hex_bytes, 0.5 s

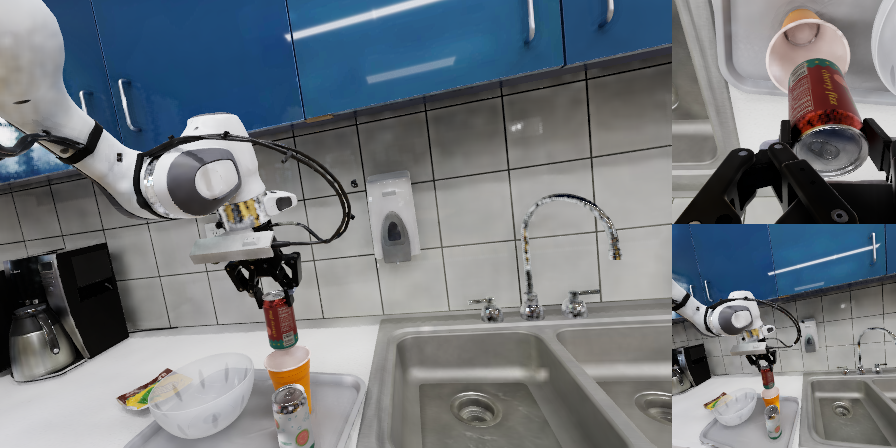R -147 197 603, 6 96 27, -98 0 21, 57. Camera 430, -2 11 99, 99 15 0

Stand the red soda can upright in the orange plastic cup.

8927BA9A2800800800CD7
